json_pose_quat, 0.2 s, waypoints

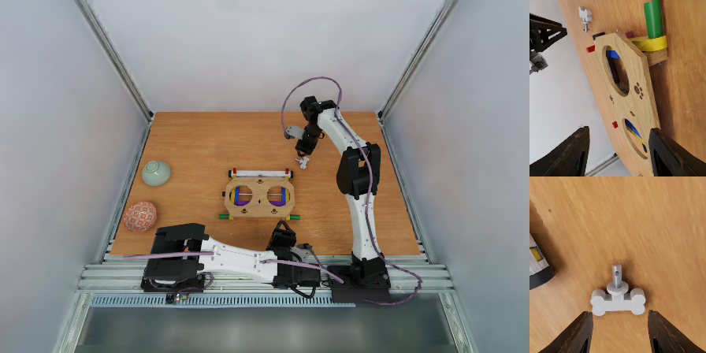R 471 -151 80, 7 15 -99, 91 -41 0, 38. L 132 -47 123, 87 -6 -48, -45 28 -85, 42. Camera -107 4 858, 51 0 -86, 0 -100 0
{"right": {"position": [0.471, -0.151, 0.080], "rotation": [0.044, -0.837, -0.541, -0.070], "gripper": 0.038}, "left": {"position": [0.132, -0.047, 0.123], "rotation": [0.390, -0.504, 0.698, -0.326], "gripper": 0.042}}

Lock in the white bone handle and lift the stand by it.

{"right": {"gripper": 0.037}, "left": {"position": [0.131, -0.057, 0.139], "rotation": [0.431, -0.484, 0.671, -0.359], "gripper": 0.043}}
